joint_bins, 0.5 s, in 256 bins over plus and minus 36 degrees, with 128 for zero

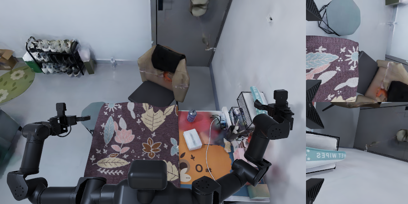R joints -48 -57 -12 -90 32 74 82, 532 -669 443, 81 -14 -57, 0 -97 23, 97. L joints 6 82 32 -97 108 71 13, 492 452 262, 60 -22 -77, -7 -97 22, 108. Camera -80 -40 1321, 55 3 -83, 3 -100 -1

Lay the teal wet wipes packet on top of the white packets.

done
